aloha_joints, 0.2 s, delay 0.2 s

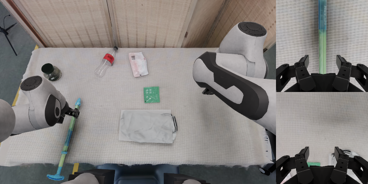R joints 3 -10 -6 -140 -1 131 38, 462 -274 227, 0 0 -100, -100 -8 0, 55. L joints 7 -2 13 -162 5 156 154, 332 374 72, -6 0 -100, 5 100 0, 60. Camera 132 1 854, 41 3 -91, 5 -100 -1
[0.130, -0.041, 0.226, -2.823, 0.086, 2.727, 2.689, 0.70, 0.060, -0.168, -0.106, -2.445, -0.025, 2.278, 0.669, 0.65]

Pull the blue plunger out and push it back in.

[0.165, -0.364, 0.209, -2.839, 0.156, 2.415, 2.651, 0.70, 0.060, -0.168, -0.106, -2.445, -0.025, 2.278, 0.669, 0.65]
